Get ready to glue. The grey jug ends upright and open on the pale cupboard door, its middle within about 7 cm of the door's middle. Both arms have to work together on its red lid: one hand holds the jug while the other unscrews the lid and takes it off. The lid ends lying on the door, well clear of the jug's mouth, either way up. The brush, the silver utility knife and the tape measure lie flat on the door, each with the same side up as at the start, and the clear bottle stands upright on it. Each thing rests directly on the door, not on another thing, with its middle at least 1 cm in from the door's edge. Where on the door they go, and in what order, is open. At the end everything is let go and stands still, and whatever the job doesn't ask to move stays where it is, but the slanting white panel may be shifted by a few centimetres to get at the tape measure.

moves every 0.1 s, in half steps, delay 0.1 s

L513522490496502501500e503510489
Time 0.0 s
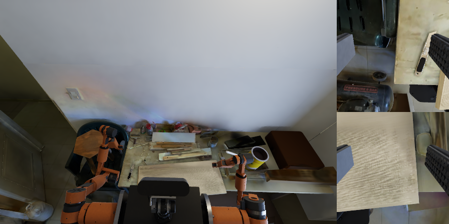C549 R593786362500597525600501497072e613767300 L392781389500600500600500501072e387755336

R493502496 L546574467491510503500e510534462
R493504496 L580632430483518503500e518560427
R497502497 L600658397477520503500e522566408
R496502496 L599642387477520500500e521558410
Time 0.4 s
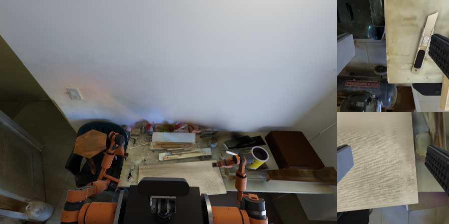C549 R593786362500597525600501497072e613767300 L403802378497599490600502492072e388763327

R494502497 L569590416486514497500e514536437
L530532468496506499500e505514473
L507504499
L503496506
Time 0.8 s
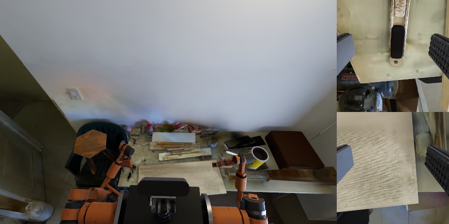C549 R593786362500597525600501497072e613767300 L414818363497598480599500484072e391770315

L504496507
L504496507
L504496507
L501498504
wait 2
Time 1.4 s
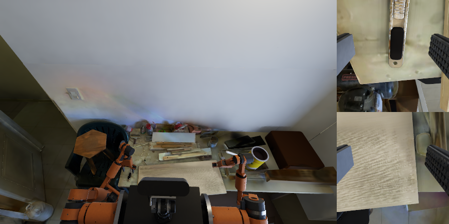C549 R593786362500597525600501497072e613767300 L415818363497598481599500484072e391770315

hold
L501500501500500500470
L500500500500500500470
L500500500500500500479
hold
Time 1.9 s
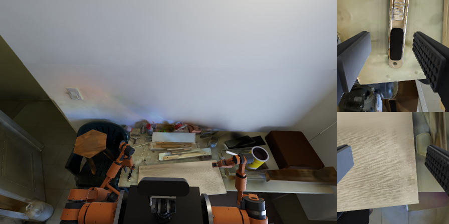C549 R593786362500597525600501497072e613767300 L415818363497598481599500484041e391770315

hold
hold
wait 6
L502516493500502500500e499506487
L506548480500508500500e498516466
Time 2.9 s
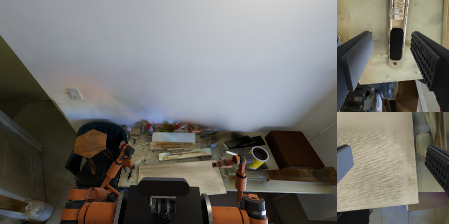C549 R593786362500597525600501497072e613767300 L415818363497598482599500484040e391770315

L506554477500510500500e499516462
L503528489e499508479
L500506497
hold
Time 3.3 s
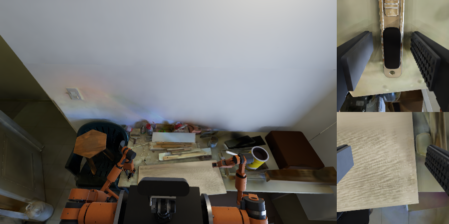C549 R593786362500597525600501497072e613767300 L416826360496598481598500479040e391772310

hold
hold
L500500500500500500460
L500500500500500500460
L503500500500500500472
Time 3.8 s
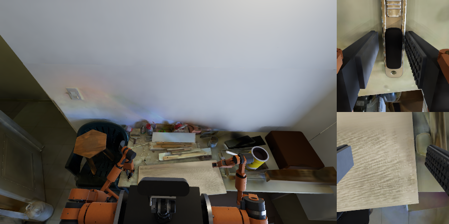C549 R593786362500597525600501497072e613767300 L415826361496598482598500479026e391772310

L501500499500500500478
L500500500500500500478
L500500500500500500478
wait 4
L500488500
L500476500
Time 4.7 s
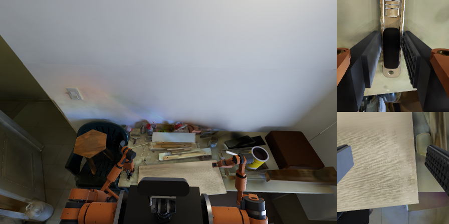C549 R593786362500597525600501497072e613767300 L416825360496598482598500479023e391772310

L500472500
L500470500
L500468500
L501466501
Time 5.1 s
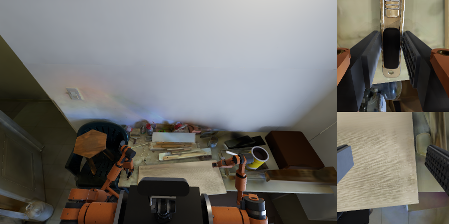C549 R593786362500597525600501497072e613767300 L416819360496598482598500479023e392771312

L501482501
hold
hold
hold
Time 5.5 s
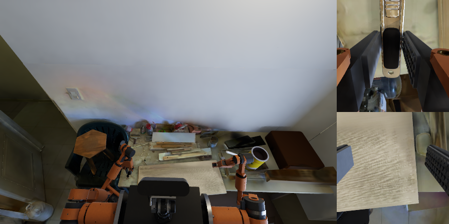C549 R593786362500597525600501497072e613767300 L416816361496598482598500479023e393770314

L518500502500502500490e506498506
L564500505500508497490e520492520
L612500506500516497490e536484537
L630498502500518500490e545478546
L615496494501518501490e543478542
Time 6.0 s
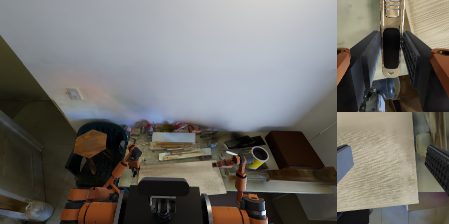C549 R593786362500597525600501497072e613767300 L432816361495598482596500472023e398769318

L572498494501512501490e528486526
L525500497e510494510
L506498500
L500500500
